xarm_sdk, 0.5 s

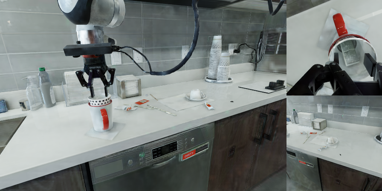R 594 346 150, -3 -1 -100, 34 94 -2, 48. Camera 41 398 310, 88 -36 -31, -39 -92 -4
arm.set_servo_cartesian([593.8, 346.4, 149.8, -178.8, -1.4, 160.3])
arm.set_gripper_position(461)

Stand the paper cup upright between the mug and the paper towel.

arm.set_servo_cartesian([604.4, 348.5, 153.6, -179.9, -0.3, 161.6])
arm.set_gripper_position(464)
